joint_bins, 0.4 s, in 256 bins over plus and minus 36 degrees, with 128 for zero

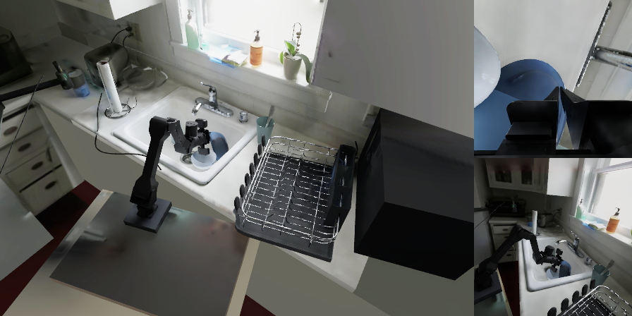R joints -4 135 58 56 8 -101, 540 -69 -15, 91 -22 -35, 39 16 91, 1. Camera -546 -543 1000, 67 20 -71, 29 -96 0

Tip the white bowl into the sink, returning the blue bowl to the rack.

120 124 136 115 120 129 0
